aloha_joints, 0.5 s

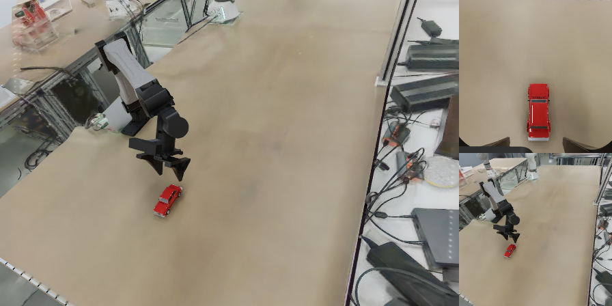R joints -27 116 93 -47 34 56, 367 -259 90, 1 -63 -77, -100 -2 0, 74. Camera 855 -611 749, -39 55 -74, 89 43 -15
[-0.468, 2.019, 1.624, -0.813, 0.597, 0.972, 1.00]

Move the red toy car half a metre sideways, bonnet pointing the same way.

[-0.406, 1.970, 1.658, -0.958, 0.622, 1.054, 1.00]
